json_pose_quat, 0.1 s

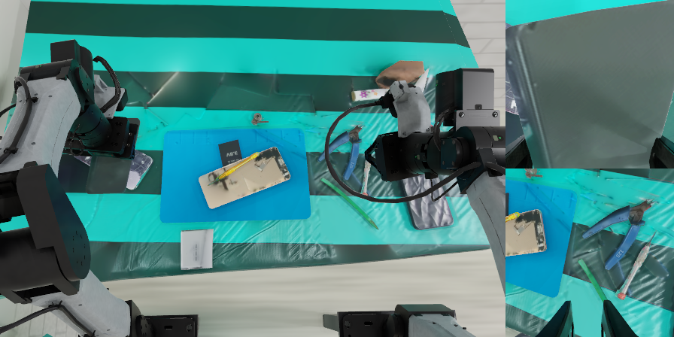R 283 -177 170, 33 33 -89, 25 -93 -26, 20. L 336 290 60, -3 1 -100, -11 -99 0, 75. Camera 53 27 814, 31 -1 -95, -2 -100 0
{"right": {"position": [0.283, -0.177, 0.170], "rotation": [0.152, -0.966, -0.102, -0.185], "gripper": 0.020}, "left": {"position": [0.336, 0.290, 0.060], "rotation": [0.003, -0.998, 0.055, 0.016], "gripper": 0.075}}

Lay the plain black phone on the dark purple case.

{"right": {"gripper": 0.021}, "left": {"position": [0.346, 0.304, 0.051], "rotation": [0.006, -0.998, 0.070, 0.000], "gripper": 0.034}}
